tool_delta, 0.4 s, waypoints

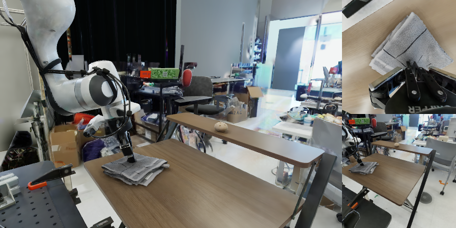R -143 333 672, 23 97 4, -21 1 98, 9. Camera 379, 0 24 97, 100 0 0

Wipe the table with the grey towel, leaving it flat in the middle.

R409434525500503500491
